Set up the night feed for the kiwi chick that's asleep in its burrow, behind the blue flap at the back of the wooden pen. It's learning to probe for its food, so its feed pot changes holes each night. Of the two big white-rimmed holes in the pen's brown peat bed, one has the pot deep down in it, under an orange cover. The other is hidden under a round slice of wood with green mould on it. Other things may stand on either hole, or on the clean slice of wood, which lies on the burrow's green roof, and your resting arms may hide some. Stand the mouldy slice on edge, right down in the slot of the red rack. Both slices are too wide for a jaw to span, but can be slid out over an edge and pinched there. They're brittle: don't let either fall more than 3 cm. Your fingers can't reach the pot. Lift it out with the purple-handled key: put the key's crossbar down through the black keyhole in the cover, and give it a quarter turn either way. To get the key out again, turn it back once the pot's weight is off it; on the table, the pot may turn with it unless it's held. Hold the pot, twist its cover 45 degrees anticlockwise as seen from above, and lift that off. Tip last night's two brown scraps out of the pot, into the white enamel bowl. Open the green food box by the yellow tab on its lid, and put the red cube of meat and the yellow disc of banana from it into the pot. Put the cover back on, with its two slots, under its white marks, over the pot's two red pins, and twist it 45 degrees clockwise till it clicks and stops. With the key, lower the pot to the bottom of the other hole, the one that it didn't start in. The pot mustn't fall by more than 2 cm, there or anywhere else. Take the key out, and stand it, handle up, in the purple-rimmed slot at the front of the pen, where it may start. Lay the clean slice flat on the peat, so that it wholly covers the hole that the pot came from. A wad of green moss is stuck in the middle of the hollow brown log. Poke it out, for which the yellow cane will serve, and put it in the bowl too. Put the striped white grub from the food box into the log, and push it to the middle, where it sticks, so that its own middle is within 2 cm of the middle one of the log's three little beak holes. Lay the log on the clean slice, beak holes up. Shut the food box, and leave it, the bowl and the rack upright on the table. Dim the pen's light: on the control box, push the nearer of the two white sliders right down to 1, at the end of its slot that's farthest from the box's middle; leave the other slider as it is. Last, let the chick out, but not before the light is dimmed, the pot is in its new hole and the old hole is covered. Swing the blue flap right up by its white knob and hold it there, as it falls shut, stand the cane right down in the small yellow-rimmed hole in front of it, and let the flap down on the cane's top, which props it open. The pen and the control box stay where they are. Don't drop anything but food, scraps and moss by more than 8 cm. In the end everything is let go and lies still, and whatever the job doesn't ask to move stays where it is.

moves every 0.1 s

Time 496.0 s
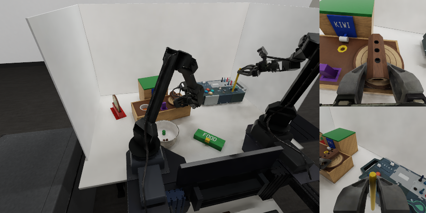C536 R618595470428541556439500421011 L531638457464549579591498542039

L504498501
L505498501
L505498500
L505498501
L505498501
L504498500
L505498500
L505498500
L505498500
L504498500
L504498500
L504498500
L503498501
L503498501
L503498500
L502498500
L502498500
L502498500
L503498500
L502499500
L503499500
L502499500
L502499500
L502499500
L502499500
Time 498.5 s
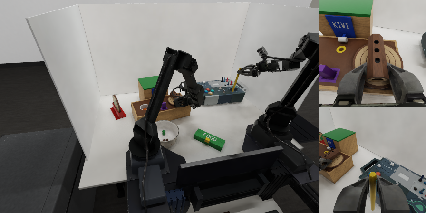C536 R618595470428541556439500421011 L532638458465549580591498541039

L502499500
L502499500
hold
hold
hold
